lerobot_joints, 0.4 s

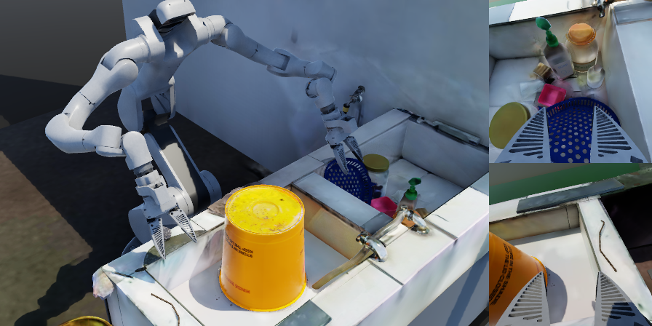R joints -55 -58 17 -114 118 -63 -59, 526 -395 107, 58 1 -82, -16 -98 -12, 94. L joints 41 54 1 -106 -96 76 54, 534 427 30, 47 16 -87, 2 -99 -17, 81. Camera 1535 -1038 1218, -61 55 -56, 67 74 0
{"right_j1.pos": -55.4, "right_j2.pos": -58.2, "right_j3.pos": 17.2, "right_j4.pos": -114.2, "right_j5.pos": 118.2, "right_j6.pos": -62.9, "right_j7.pos": -58.8, "right_grip.pos": 79, "left_j1.pos": 41.2, "left_j2.pos": 53.8, "left_j3.pos": 1.0, "left_j4.pos": -106.1, "left_j5.pos": -95.7, "left_j6.pos": 75.9, "left_j7.pos": 53.5, "left_grip.pos": 67}

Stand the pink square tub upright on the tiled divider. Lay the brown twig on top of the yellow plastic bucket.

{"right_j1.pos": -33.5, "right_j2.pos": -66.8, "right_j3.pos": -5.4, "right_j4.pos": -97.1, "right_j5.pos": 123.7, "right_j6.pos": -59.1, "right_j7.pos": -57.5, "right_grip.pos": 73, "left_j1.pos": 29.2, "left_j2.pos": 56.7, "left_j3.pos": 19.7, "left_j4.pos": -95.3, "left_j5.pos": -78.0, "left_j6.pos": 71.1, "left_j7.pos": 35.5, "left_grip.pos": 59}
